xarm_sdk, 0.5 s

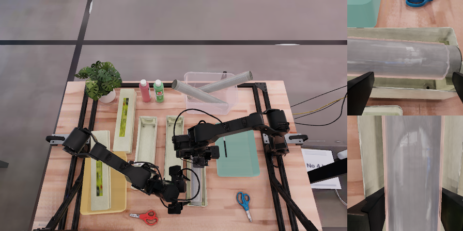R -52 -85 58, -14 1 -99, 3 100 0, 43. L -193 -43 74, -2 -76 -65, -100 2 0, 80. Camera -301 16 1025, 43 0 -90, 0 -100 0
right.set_servo_cartesian([-51.7, -84.7, 58.1, 179.8, -8.3, 178.1])
right.set_gripper_position(457)
left.set_servo_cartesian([-193.5, -42.7, 74.1, 179.8, -49.3, -90.9])
left.set_gripper_position(850)

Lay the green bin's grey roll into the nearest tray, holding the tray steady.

right.set_servo_cartesian([-52.1, -85.0, 46.5, 179.9, -11.7, 178.0])
right.set_gripper_position(621)
left.set_servo_cartesian([-192.9, -41.8, 71.0, 180.0, -48.0, -91.2])
